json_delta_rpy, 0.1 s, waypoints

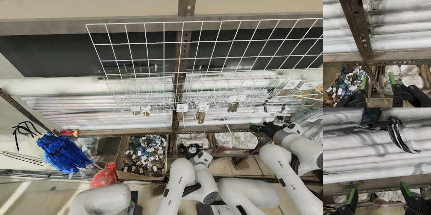R 348 -548 696, 84 -1 -54, 0 -100 3, 88. L 283 -97 622, 90 9 -42, 11 -99 3, 48. Camera -75 59 1370, 66 -2 -75, -4 -100 -1

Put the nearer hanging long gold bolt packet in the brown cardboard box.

{"left": {"position": {"x": -6.2, "y": -20.0, "z": 49.1}, "rotation": {"roll": 0.9, "pitch": -8.9, "yaw": -2.2}, "grip": 0.55}}
